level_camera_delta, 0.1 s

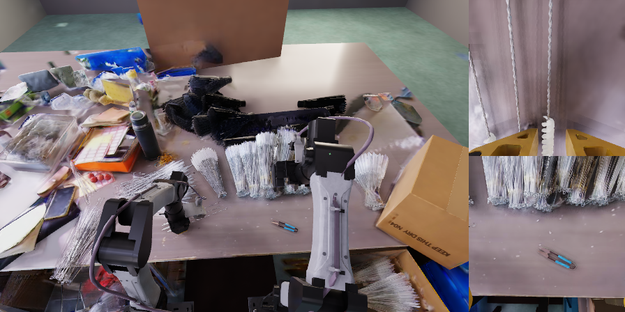R 174 552 403, -5 88 47, 100 2 6, 94. L -201 842 392, -1 100 -2, 43 -1 -90, 16. Camera 854, 0 75 66, 100 0 0

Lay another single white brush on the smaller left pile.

R500500500 L500500500500500500484
